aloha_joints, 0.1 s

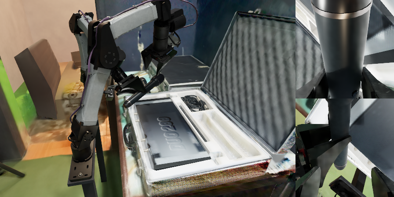R joints 26 113 129 -92 -19 -10, 304 -71 246, 5 40 -92, 62 -73 -28, 57. L joints -62 86 51 -8 -13 97, 258 -49 128, 53 -52 -67, -22 68 -70, 35. Camera 123 -841 529, 18 86 -47, 98 -20 0
[-1.075, 1.503, 0.883, -0.137, -0.223, 1.699, 0.40, 0.455, 1.969, 2.243, -1.610, -0.336, -0.167, 0.66]

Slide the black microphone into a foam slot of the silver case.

[-1.085, 1.492, 0.923, -0.081, -0.262, 1.732, 0.20, 0.455, 1.969, 2.242, -1.610, -0.336, -0.167, 0.65]
